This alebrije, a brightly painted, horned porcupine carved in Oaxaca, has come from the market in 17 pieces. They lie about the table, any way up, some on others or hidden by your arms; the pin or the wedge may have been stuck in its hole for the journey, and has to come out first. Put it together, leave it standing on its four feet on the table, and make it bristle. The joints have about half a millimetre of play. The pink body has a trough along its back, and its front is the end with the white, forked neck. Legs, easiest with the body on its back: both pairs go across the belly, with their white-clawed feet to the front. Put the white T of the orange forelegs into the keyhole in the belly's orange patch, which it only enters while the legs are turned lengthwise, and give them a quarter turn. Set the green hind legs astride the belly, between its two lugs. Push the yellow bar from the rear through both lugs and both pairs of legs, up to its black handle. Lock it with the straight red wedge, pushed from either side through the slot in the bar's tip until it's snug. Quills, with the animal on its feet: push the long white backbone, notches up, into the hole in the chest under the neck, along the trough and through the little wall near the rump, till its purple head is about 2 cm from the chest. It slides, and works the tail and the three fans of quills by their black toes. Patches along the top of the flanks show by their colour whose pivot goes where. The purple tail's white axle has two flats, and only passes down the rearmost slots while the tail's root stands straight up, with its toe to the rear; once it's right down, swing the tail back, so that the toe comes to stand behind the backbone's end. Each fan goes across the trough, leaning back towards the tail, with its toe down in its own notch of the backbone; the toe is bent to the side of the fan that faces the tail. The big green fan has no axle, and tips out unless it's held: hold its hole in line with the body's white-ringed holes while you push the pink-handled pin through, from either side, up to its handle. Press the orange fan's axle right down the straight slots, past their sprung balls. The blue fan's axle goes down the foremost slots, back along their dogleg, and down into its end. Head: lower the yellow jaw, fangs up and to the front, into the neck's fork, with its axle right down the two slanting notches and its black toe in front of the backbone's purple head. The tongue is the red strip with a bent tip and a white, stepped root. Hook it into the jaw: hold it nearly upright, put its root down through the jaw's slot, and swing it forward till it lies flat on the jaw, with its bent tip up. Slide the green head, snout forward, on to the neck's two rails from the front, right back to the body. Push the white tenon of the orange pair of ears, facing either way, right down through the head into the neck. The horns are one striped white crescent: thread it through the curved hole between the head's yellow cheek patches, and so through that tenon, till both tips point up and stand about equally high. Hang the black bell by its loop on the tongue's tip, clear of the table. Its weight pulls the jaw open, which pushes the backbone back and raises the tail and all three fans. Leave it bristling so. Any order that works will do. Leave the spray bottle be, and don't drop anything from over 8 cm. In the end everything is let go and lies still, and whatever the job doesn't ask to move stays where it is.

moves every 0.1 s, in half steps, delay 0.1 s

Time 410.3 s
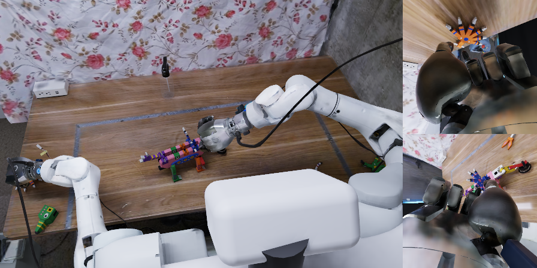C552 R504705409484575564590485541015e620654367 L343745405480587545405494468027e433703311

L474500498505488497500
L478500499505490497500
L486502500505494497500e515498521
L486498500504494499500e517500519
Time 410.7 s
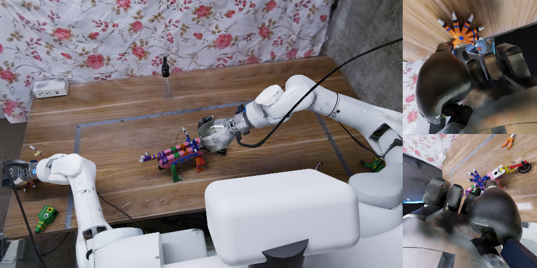C552 R504705409484575564590485541015e620654367 L338746403478586546408497461027e434702315

L492504501505494497500
L490504500503494496500
L486500500502494498500
L490498500
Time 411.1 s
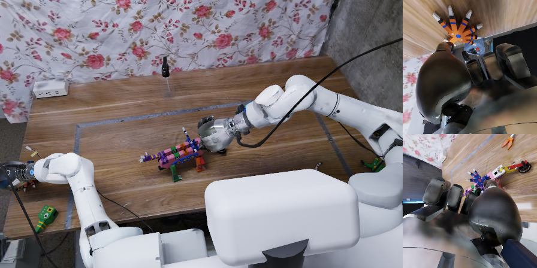C552 R504705409484575564590485541015e620654367 L335746402477586546410499457027e436701318

L497498504
hold
hold
hold
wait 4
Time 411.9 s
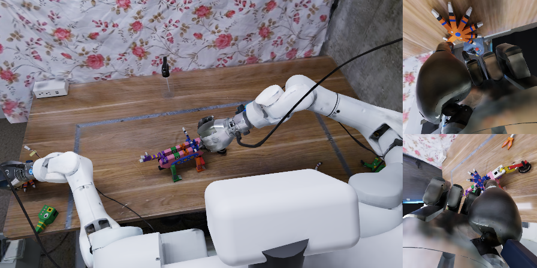C552 R504705409484575564590485541015e620654367 L335746403477585547410500456027e436700320

L497508506498498498500
L496518512496498497500
L495526519496498497500
L493528521496498497500
L495526519
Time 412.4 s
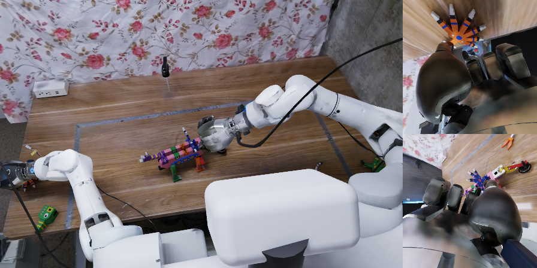C552 R504705409484575564590485541015e620654367 L334750405477587544411500455027e435698324

L496512514
L496510510
L497512508498498500500
L497514508e503486523
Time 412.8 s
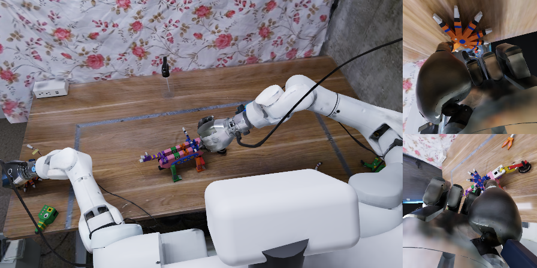C552 R504705409484575564590485541015e620654367 L333754407478587543411500455027e435695328

L498512510
L498512510
L499512508
L499506506
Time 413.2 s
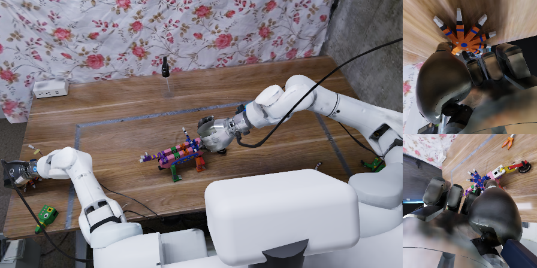C552 R504705409484575564590485541015e620654367 L332756408478588542411499454027e435693331

L499502504
L500502502
L500502502500500500471
L500502500500500500471
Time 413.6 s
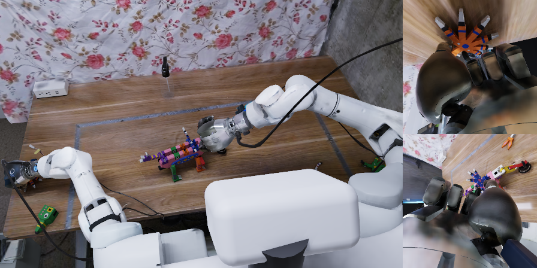C552 R504705409484575564590485541015e620654367 L332757409478588542411500454019e435692332

L500500500500500500491
L500500500500500500492
L500500500500500500492
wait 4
L500500500500500500522
L500500500500500500522
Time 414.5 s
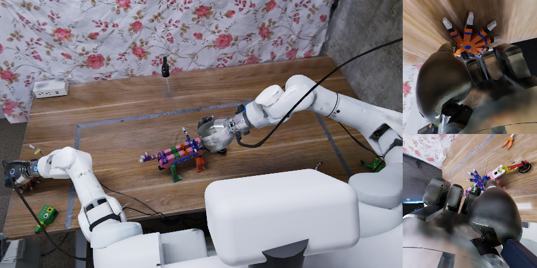C552 R504705409484575564590485541016e620654367 L332757409478588542411500454012e435692333

L500500500500500500514
hold
hold
hold
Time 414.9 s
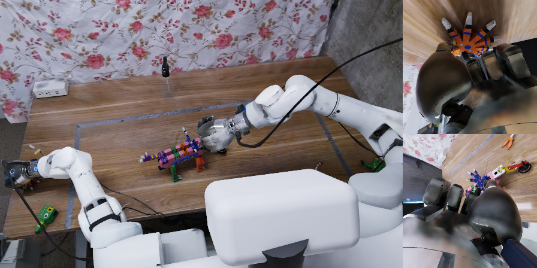C552 R504705409484575564590485541016e620654367 L332757409478588542411500454027e435692333

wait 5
L500492498
L500486498
L503462492
L510444487
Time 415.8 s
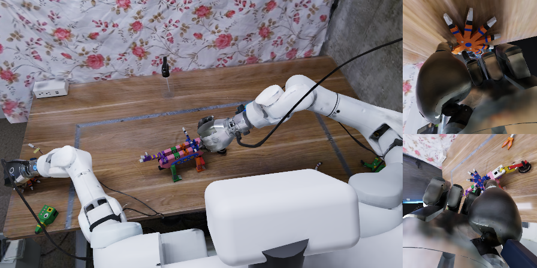C552 R504705409484575564590485541016e620654367 L333755409479588543411501454027e435693331

L521420479
L535410471
L543410468
L546412467500502502500
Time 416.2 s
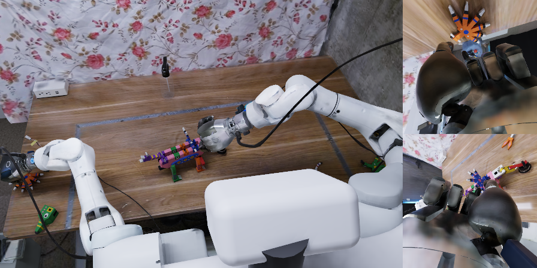C552 R504705409484575564590485541016e620654367 L338740406479588543411501454027e435697325

L532434475e500516472
L517452480e512512488
L519492495
L510504498
